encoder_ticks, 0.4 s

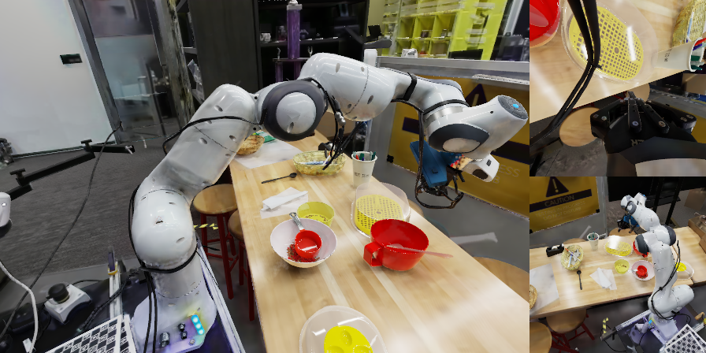R joints -7 41 -15 -72 42 106 -9, 738 -97 101, 13 49 -86, 38 78 50, 0. Camera -4 -505 551, 39 79 -47, 88 -47 -6
1973,2517,1875,1232,2531,3250,1947,0

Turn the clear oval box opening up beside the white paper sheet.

1974,2578,1862,1313,2506,3204,2019,0
